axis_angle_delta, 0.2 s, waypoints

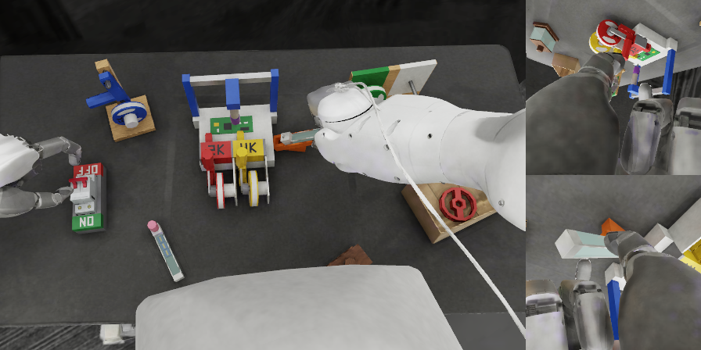R 550 -87 83, 0 -4 -100, -99 12 0, 28, tips -40 -75 199, -37 -109 196, -16 -72 106, 1 -77 95, 21 -84 84. L 403 314 229, 18 -38 -91, 95 -16 26, 33, tips -45 74 198, -44 116 198, -17 71 106, 1 78 96, 18 81 87. Camera 158 26 840, 37 0 -93, -1 -100 0

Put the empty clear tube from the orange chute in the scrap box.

right position: -0.1 0.0 -1.1; rotation: -0.47 -0.04 0.88 0.2; thumb: 0.0 -0.1 0.0; index: 0.0 0.1 0.0; little: 0.0 0.0 0.0
left position: 0.0 0.0 0.0; rotation: 0.62 0.06 0.78 0.1; gripper: 3.5; thumb: 0.0 0.0 0.0; index: 0.0 -0.1 0.0; ring: 0.0 0.0 0.0
